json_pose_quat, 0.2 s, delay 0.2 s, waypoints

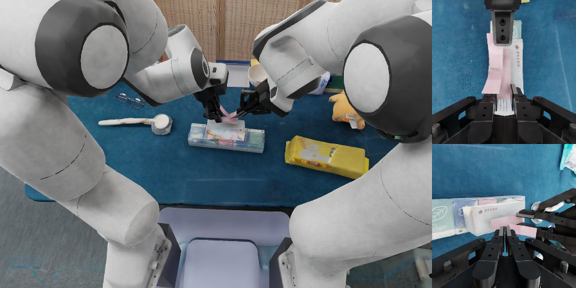R 408 -14 172, 1 61 -79, 0 79 61, 2. L 406 64 142, 0 -34 -94, -100 0 0, 17. Camera -200 -14 854, 57 8 -82, 12 -99 -1
{"right": {"position": [0.408, -0.014, 0.172], "rotation": [0.005, 0.002, 0.946, 0.325], "gripper": 0.002}, "left": {"position": [0.406, 0.064, 0.142], "rotation": [0.122, 0.695, -0.698, 0.122], "gripper": 0.017}}

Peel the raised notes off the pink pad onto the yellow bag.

{"right": {"position": [0.404, -0.039, 0.200], "rotation": [0.002, 0.001, 0.946, 0.324], "gripper": 0.000}, "left": {"position": [0.407, 0.064, 0.143], "rotation": [0.123, 0.700, -0.693, 0.121], "gripper": 0.000}}
